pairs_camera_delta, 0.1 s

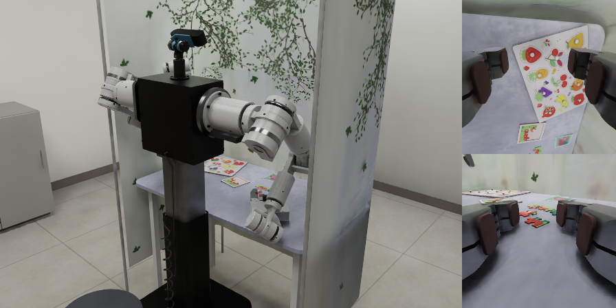R 153 180 1990, -3 -26 97, 100 3 3, 68. L -237 -41 2305, 17 84 52, 64 -49 59, 102. Camera 869, 0 -94 -34

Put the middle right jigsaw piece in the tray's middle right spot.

R: position x=+0 y=+0 z=+0 grip=-1 | L: position x=+0 y=+0 z=+0 rotation rx=-0.1 ry=+0.0 rz=+0.0
